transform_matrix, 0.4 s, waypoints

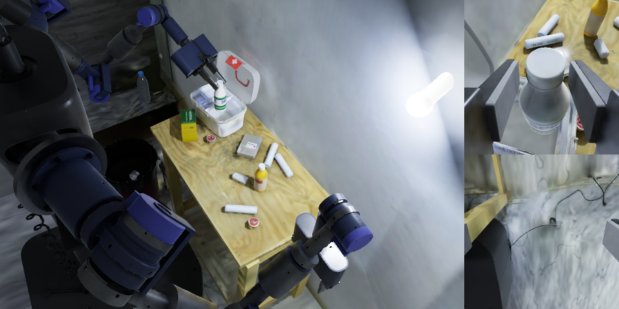R 414 -480 120, -1 0 -100, 0 -100 0, 90. L 504 212 216, 33 -75 -57, -91 -41 1, 33. Camera 18 -787 1110, 31 58 -75, 88 -47 0
right matrix: 1.000 -0.005 -0.006 0.414 -0.005 -1.000 -0.002 -0.480 -0.006 0.002 -1.000 0.120; gripper: 0.090
left matrix: 0.239 -0.914 0.329 0.504 -0.522 -0.407 -0.750 0.212 0.819 0.008 -0.574 0.216; gripper: 0.033

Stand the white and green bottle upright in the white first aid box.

left matrix: 0.238 -0.912 0.335 0.508 -0.523 -0.410 -0.747 0.217 0.819 0.003 -0.574 0.181; gripper: 0.023
